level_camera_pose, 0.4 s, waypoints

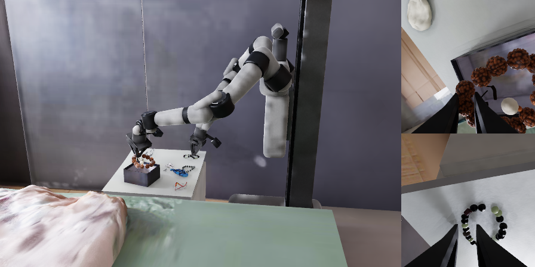R -30 812 1957, -27 96 4, -29 -4 -96, 19. L -267 722 1721, -17 91 37, 62 39 -69, 15. Camera 833, 0 34 94, 100 0 0
R492703739473596504471496404019 L433680680483591537562539431015

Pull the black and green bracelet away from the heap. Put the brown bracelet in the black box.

R495686743473596505471496404019 L433693681484592537562538432012
